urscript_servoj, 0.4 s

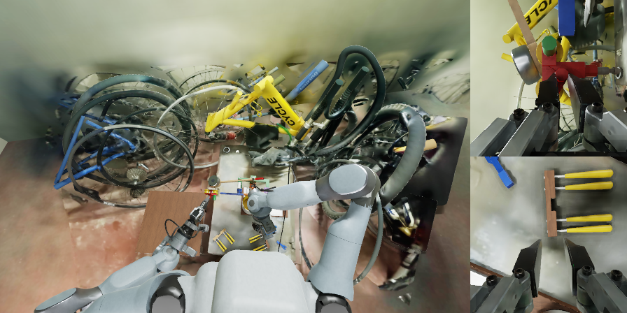R joints -127 -76 74 118 -1 25 -49, 244 -82 69, -19 -13 -97, -42 91 -4, 22. L joints 125 -17 -31 -130 44 17 -40, 355 181 217, 87 -49 4, 3 -2 -100, 11. Camera 79 34 1187, 46 3 -89, 5 -100 -1
servoj([-2.2189, -1.3277, 1.2856, 2.0666, -0.0176, 0.4427, -0.8534]) # right
rq_move(199) # right
servoj([2.1813, -0.2951, -0.5360, -2.2630, 0.7641, 0.2981, -0.6987]) # left
rq_move(228) # left

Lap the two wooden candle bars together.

rq_move(195) # right
servoj([2.0865, -0.3063, -0.4543, -2.2769, 0.7788, 0.3149, -0.6553]) # left
rq_move(255) # left
